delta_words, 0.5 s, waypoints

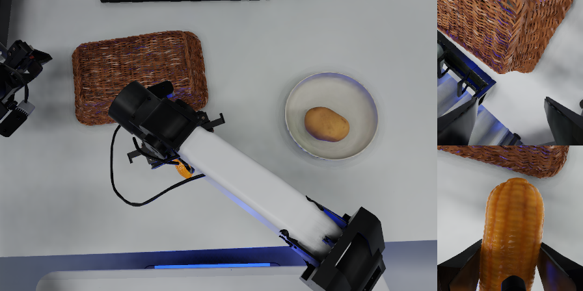R -74 681 180, -3 97 22, 93 -5 36, 43. L -339 649 313, 31 74 60, -74 58 -33, 62. Camera 788, -1 97 24, 100 1 0

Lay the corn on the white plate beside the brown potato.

R right 189 up 9 away 72 tipnear 7 ccw 29 tipleft 4 close 43 L right 0 tipaway 0 close 1
